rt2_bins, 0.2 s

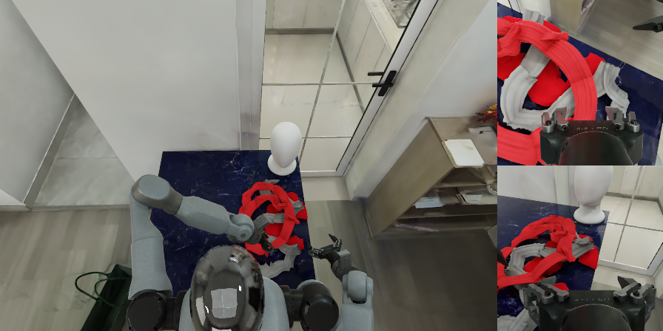R 297 -353 159, 78 19 -59, 25 -97 2, 102. L 299 -157 97, 5 -46 -89, -91 -39 15, 69. Camera -85 -33 1344, 55 -3 -84, -5 -100 0

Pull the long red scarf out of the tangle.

0 128 128 128 128 128 128 0 130 124 121 128 128 128 85
